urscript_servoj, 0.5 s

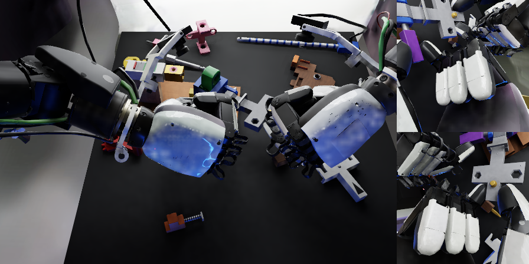R joints -23 -72 86 -115 77 -68, 426 -73 67, 38 22 -90, 75 -64 16, 15, tips 40 92 66, 43 51 71, 23 74 4, 38 72 -9, 49 71 -26. L joints 32 -72 82 -82 58 -103, 440 21 64, 53 -24 -81, -59 -80 -15, 12, tips 35 -91 72, 34 -51 73, 17 -76 7, 31 -76 -4, 42 -80 -24. Camera 138 46 463, 56 0 -83, -4 -100 -3
servoj([-0.4091, -1.2552, 1.4994, -2.0123, 1.3358, -1.1835]) # right
rq_move(214) # right
set_thumb([0.040, 0.092, 0.066]) # right
set_index([0.043, 0.051, 0.071]) # right
set_middle([0.023, 0.074, 0.004]) # right
set_ring([0.038, 0.072, -0.009]) # right
set_little([0.049, 0.071, -0.026]) # right
servoj([0.5614, -1.2552, 1.4250, -1.4349, 1.0207, -1.7950]) # left
rq_move(223) # left
set_thumb([0.035, -0.091, 0.072]) # left
set_index([0.034, -0.051, 0.073]) # left
set_middle([0.017, -0.076, 0.007]) # left
set_ring([0.031, -0.076, -0.004]) # left
set_little([0.042, -0.080, -0.024]) # left

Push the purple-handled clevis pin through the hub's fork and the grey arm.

servoj([-0.4086, -1.2551, 1.4991, -2.0078, 1.3370, -1.1866]) # right
rq_move(255) # right
servoj([0.6241, -1.3108, 1.5572, -1.6192, 1.1901, -1.7135]) # left
rq_move(255) # left
set_thumb([0.034, -0.092, 0.072]) # left
set_index([0.034, -0.051, 0.074]) # left
